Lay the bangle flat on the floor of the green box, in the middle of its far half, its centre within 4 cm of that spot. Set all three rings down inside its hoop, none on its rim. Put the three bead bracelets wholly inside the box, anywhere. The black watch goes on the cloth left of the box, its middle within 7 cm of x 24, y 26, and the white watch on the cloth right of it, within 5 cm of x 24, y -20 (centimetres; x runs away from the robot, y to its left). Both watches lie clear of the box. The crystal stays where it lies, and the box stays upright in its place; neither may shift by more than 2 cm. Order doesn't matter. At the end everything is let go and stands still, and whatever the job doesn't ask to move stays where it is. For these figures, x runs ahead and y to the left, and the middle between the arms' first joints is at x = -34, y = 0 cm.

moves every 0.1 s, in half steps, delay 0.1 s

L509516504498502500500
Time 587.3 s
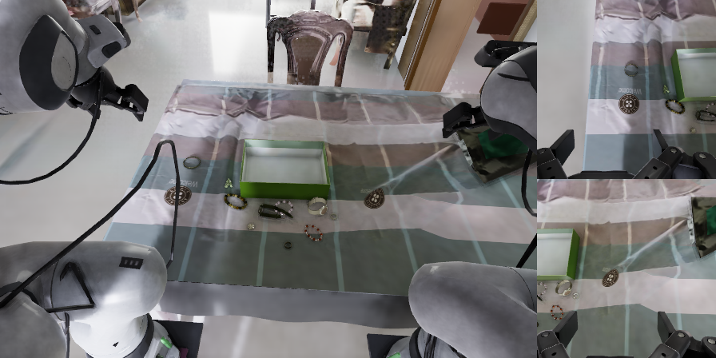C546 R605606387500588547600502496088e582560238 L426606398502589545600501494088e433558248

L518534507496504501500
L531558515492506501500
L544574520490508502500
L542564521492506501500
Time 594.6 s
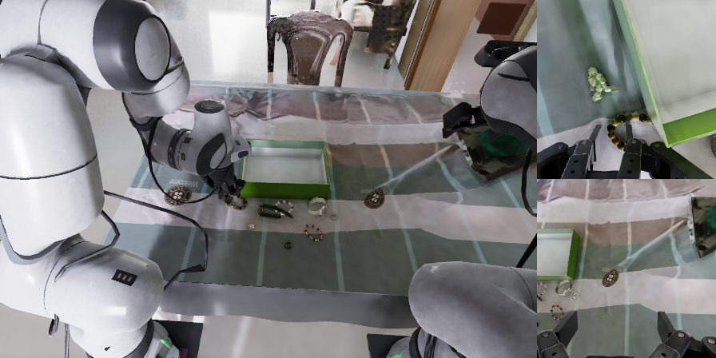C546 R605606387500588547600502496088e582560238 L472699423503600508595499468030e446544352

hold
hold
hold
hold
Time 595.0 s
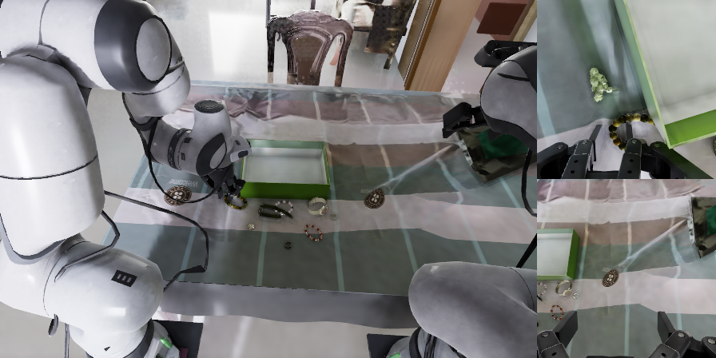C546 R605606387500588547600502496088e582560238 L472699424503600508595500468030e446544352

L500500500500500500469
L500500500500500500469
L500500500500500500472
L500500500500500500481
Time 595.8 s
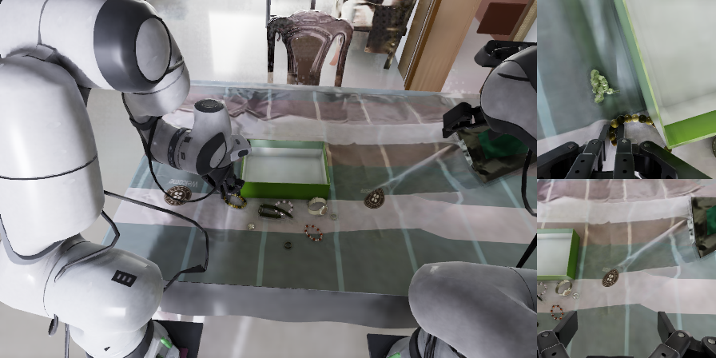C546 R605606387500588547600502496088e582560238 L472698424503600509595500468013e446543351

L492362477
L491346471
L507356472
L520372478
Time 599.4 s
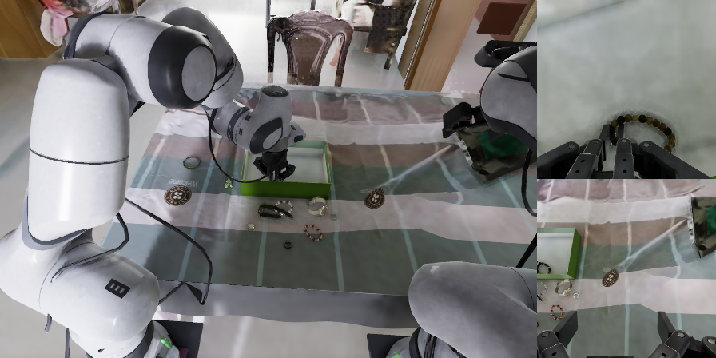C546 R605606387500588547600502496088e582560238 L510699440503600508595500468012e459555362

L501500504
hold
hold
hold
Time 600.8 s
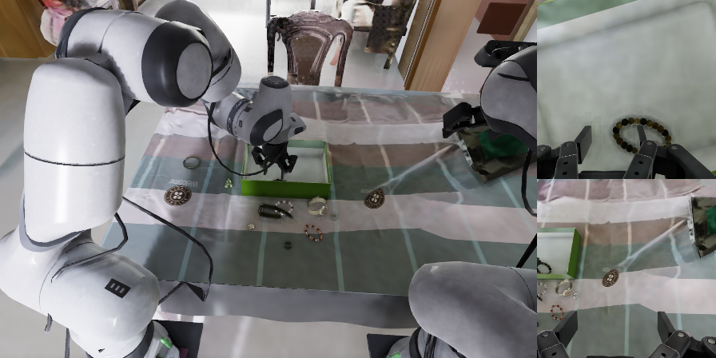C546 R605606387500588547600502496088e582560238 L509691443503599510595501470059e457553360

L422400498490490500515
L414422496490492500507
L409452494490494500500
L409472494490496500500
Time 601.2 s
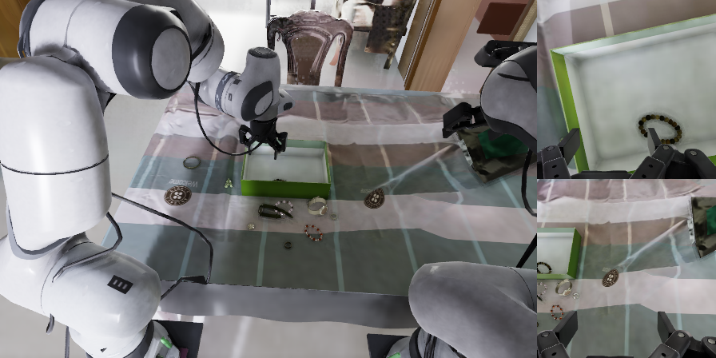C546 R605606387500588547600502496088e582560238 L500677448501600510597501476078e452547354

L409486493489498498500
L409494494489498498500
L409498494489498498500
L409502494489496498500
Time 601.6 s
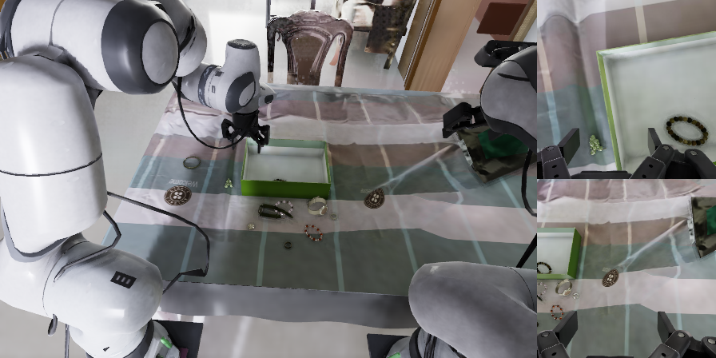C546 R605606387500588547600502496088e582560238 L486675452500600508598501480079e448545354

L414506496489496498500
L416512497489496498500
L418520499491496498500
L419528501491496498500
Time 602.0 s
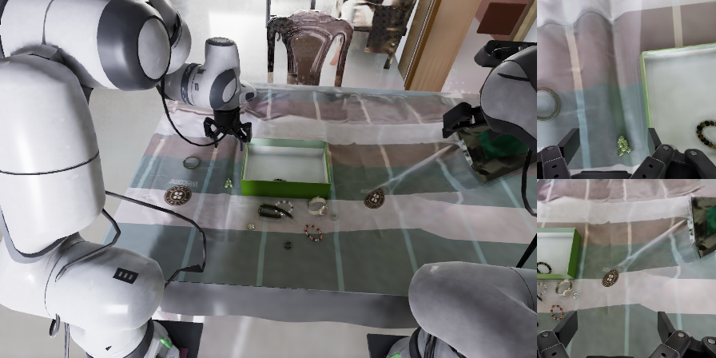C546 R605606387500588547600502496088e582560238 L472676455499600506599502485079e444546355

L421532504491498496500
L423534510491498496500
L424534516493496495500
L425536522493496495500
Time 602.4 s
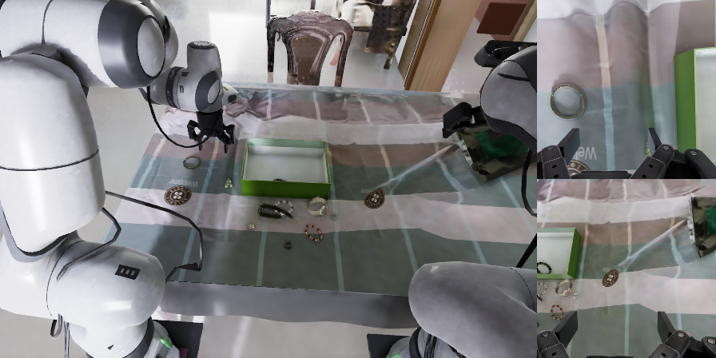C546 R605606387500588547600502496088e582560238 L460680456498600504599502488079e442547357

L431534523495496495500
L441530521495498495500
L452526517495500493500
L474516511497502493500
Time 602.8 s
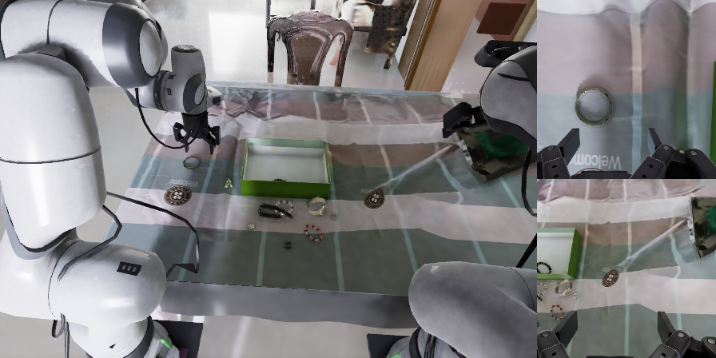C546 R605606387500588547600502496088e582560238 L447685459497600502600503493079e439550362

L479514508497502493500
L483510507497502494500
L483510505497502494500
L485510505497502494500
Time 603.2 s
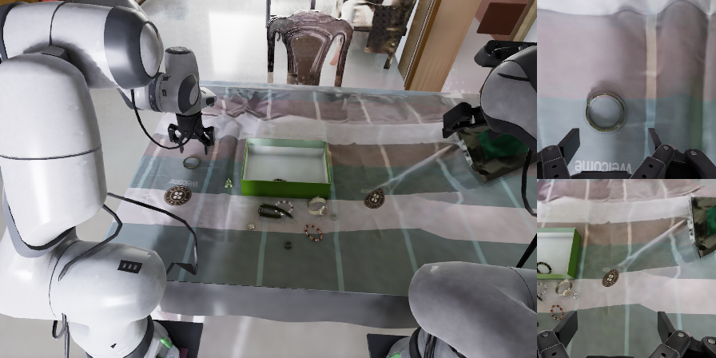C546 R605606387500588547600502496088e582560238 L443687461498600501600503494079e437552364

L484510503497502494500
L484508503497502494500
L484508503497502494500
L486508503497502494500
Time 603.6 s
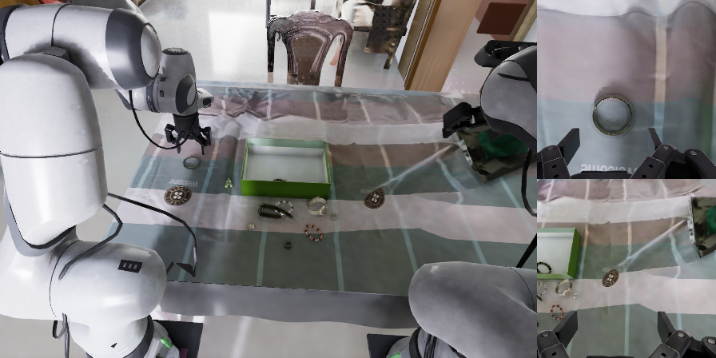C546 R605606387500588547600502496088e582560238 L440689462497600501600503495079e437553365

L492506501497502493500
L498504498497502493500
L502502498497504493500
L503500495497504494500
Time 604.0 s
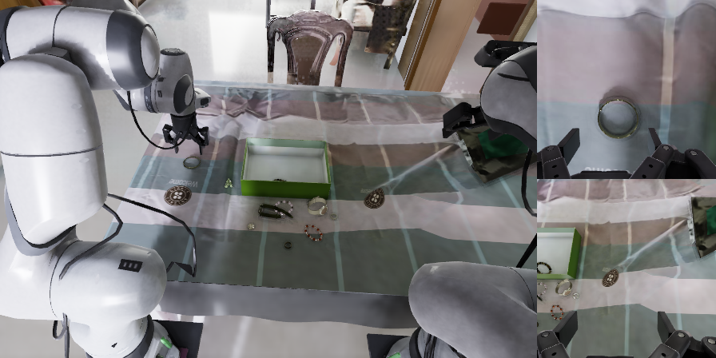C546 R605606387500588547600502496088e582560238 L438689463497600501600503496079e436554366

L503500495497504494500
L503500493497504494500
L503500493497502494500
L501500494
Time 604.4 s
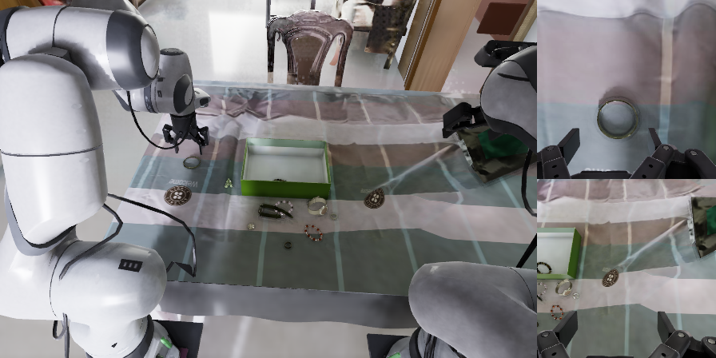C546 R605606387500588547600502496088e582560238 L438689463498600501600502495079e436554366

L503500493
L503500495
L504500497
hold
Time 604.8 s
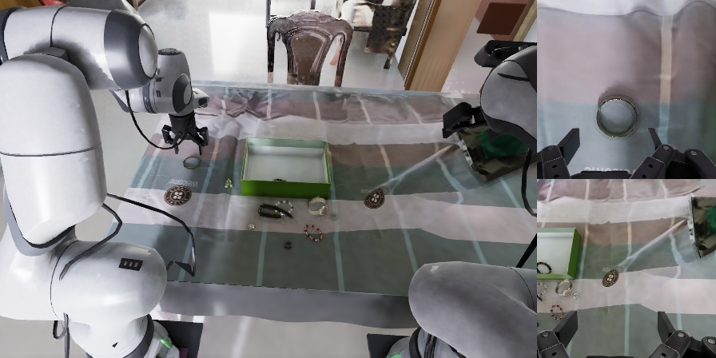C546 R605606387500588547600502496088e582560238 L438690463500600500600500494079e435554366

hold
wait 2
L498512502
L499526504
L499538506
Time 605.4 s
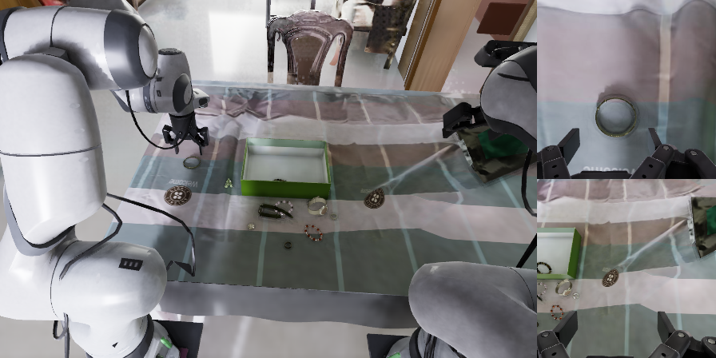C546 R605606387500588547600502496088e582560238 L438690462500600500600500494079e435554366

L499544508
L498542513
L499534516
L499526516
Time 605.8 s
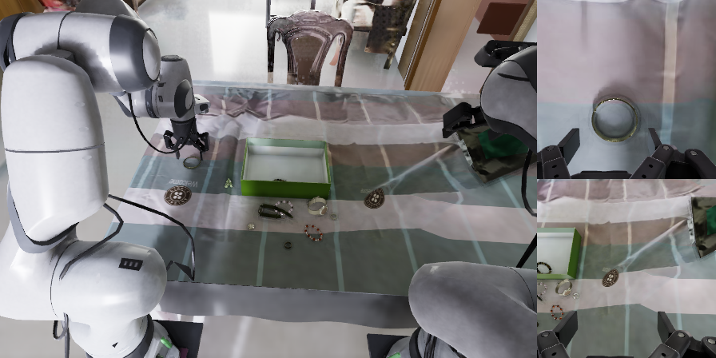C546 R605606387500588547600502496088e582560238 L438695462500600497600500494079e435557369

L499520514
L499520514
L498514513
L498514513
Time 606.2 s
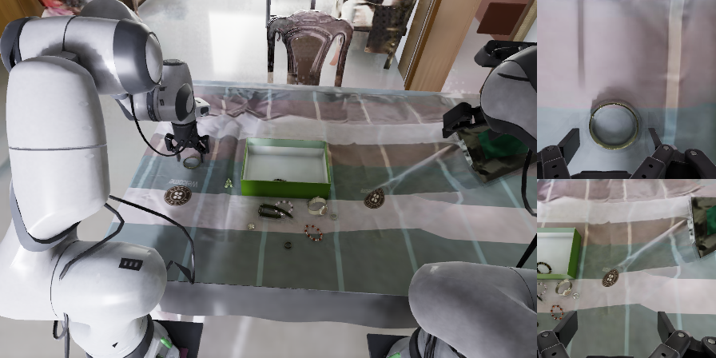C546 R605606387500588547600502496088e582560238 L438698462500600497600500494079e435559371

L498512513
L498512511
L498512511
L498510511
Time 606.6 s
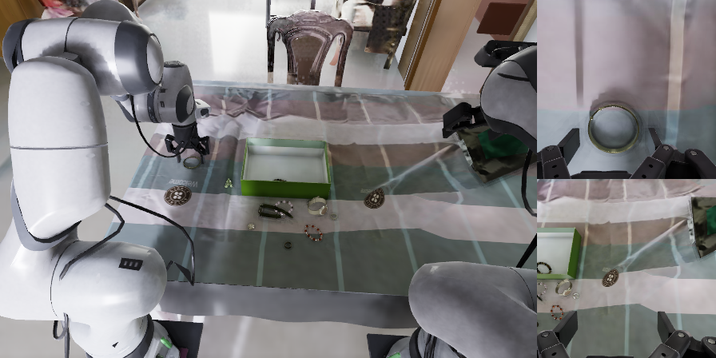C546 R605606387500588547600502496088e582560238 L438700462500600497600499494079e435560371

L498508511
L500506510
L500506510
L499504508
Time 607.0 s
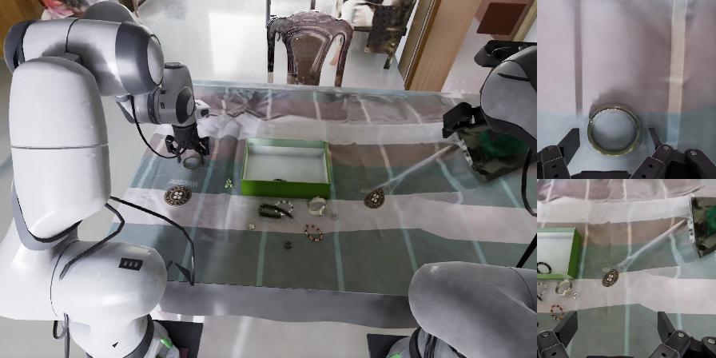C546 R605606387500588547600502496088e582560238 L438700463500600498600499494079e435560372

L499504504
hold
hold
hold
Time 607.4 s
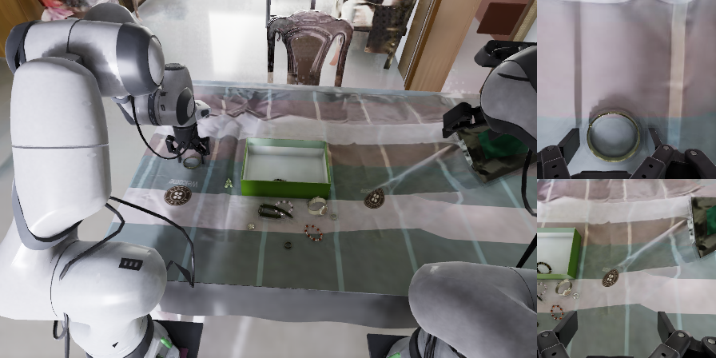C546 R605606387500588547600502496088e582560238 L438701464501600500600499494079e435561372

hold
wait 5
L499498496500500502460
L499498496500500502460
L502498498500500500460
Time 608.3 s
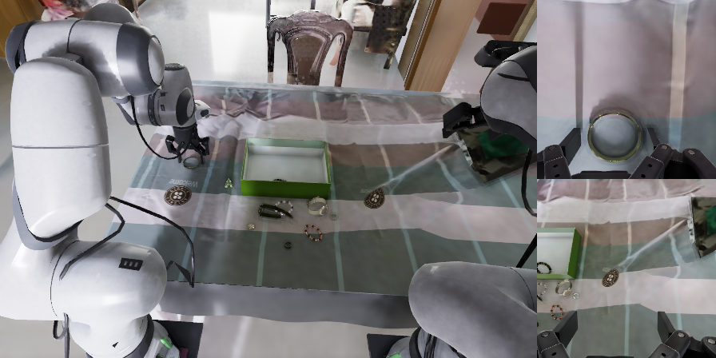C546 R605606387500588547600502496088e582560238 L438701464500600500600500494072e435561372

L502496498500500500460
L507480497500500500460
L516462497500500500460
L536438495500500500460
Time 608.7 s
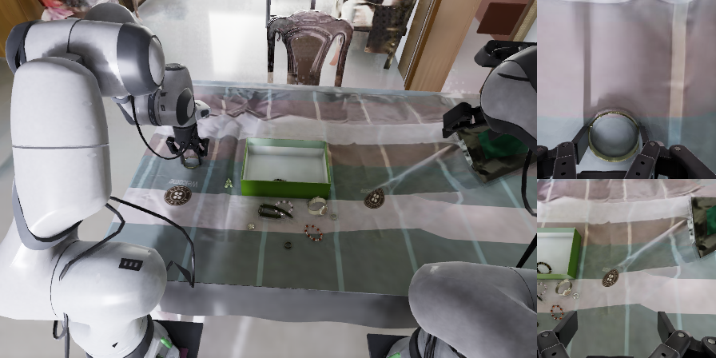C546 R605606387500588547600502496088e582560238 L438701464500600500600500494059e436560372

L553420492
L566410486
L574408480
L575412478494498501490
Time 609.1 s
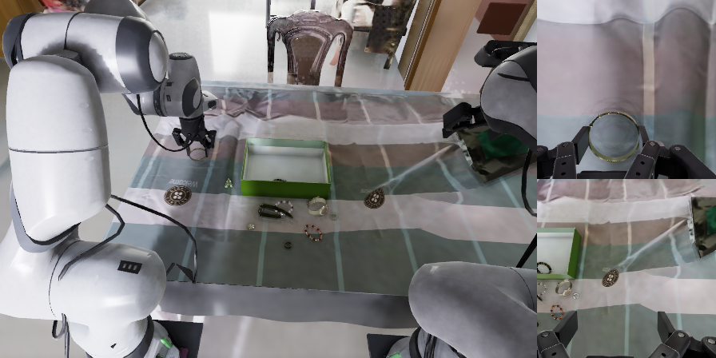C546 R605606387500588547600502496088e582560238 L446691466500600502600500493059e438556368

L573416478494496501490
L573428478494496501490
L574434480494496501490
L576448484
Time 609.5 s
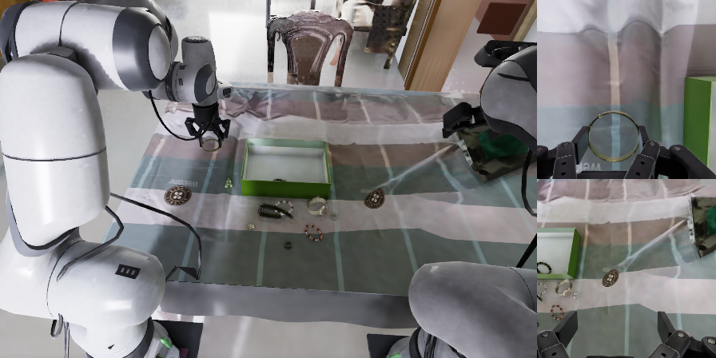C546 R605606387500588547600502496088e582560238 L457681464500600502600500493059e442552363

L577456488
L580468491
L580478493
L580484495
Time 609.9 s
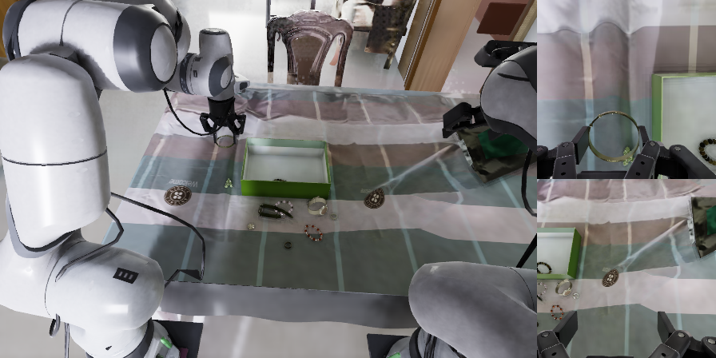C546 R605606387500588547600502496088e582560238 L470675462501600501600499493059e445550360

L583490497
L584498501
L584504503
L582516505
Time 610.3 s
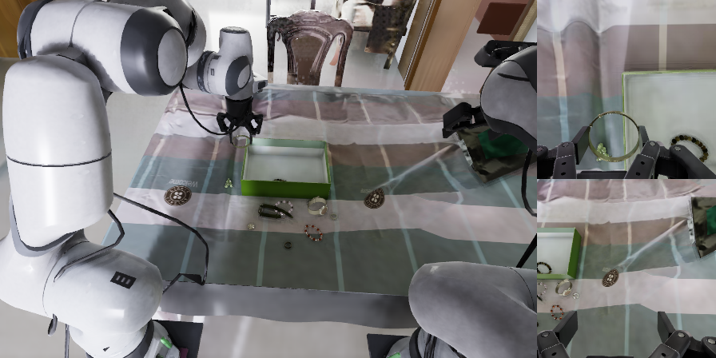C546 R605606387500588547600502496088e582560238 L483673460501600501600499493059e449550360

L583526507
L581538507
L579548510
L577558510
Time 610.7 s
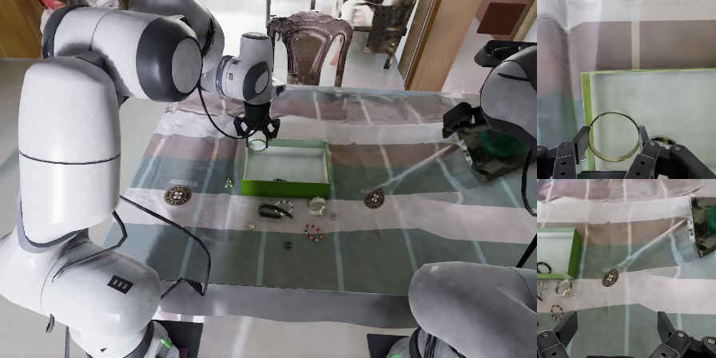C546 R605606387500588547600502496088e582560238 L497677459501600501600499493059e454554362

L576564512
L556550516
L554552518
L551548521
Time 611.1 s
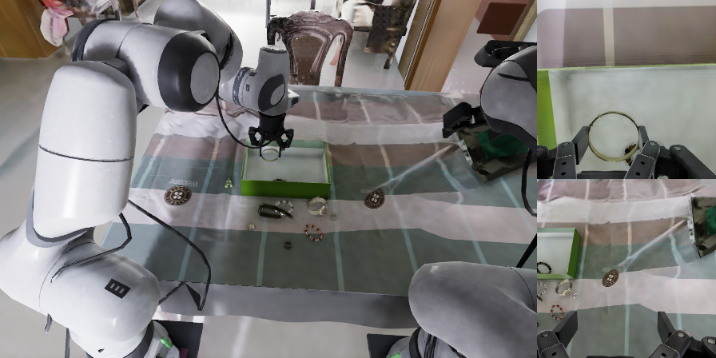C546 R605606387500588547600502496088e582560238 L507686457500600499600500493059e459560366

L549544521
L544544520
L540540519
L534536520
